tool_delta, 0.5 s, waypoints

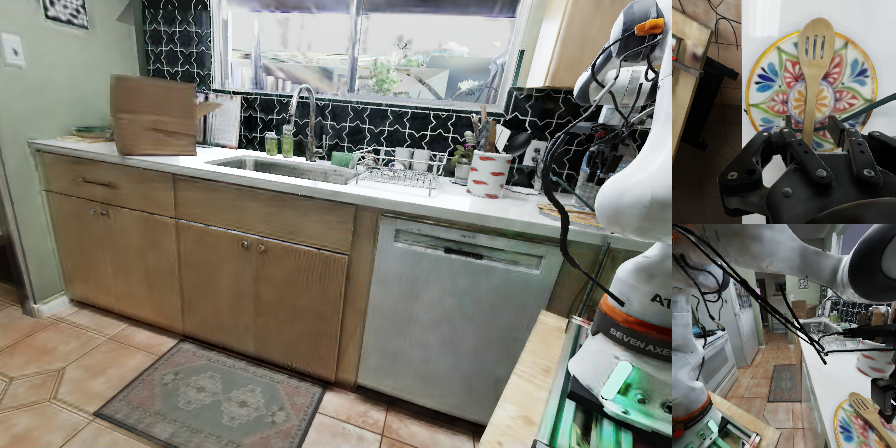R 848 143 1018, 0 100 0, 21 1 98, 49. Camera 278, 3 33 94, 100 -9 0

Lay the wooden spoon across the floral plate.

done
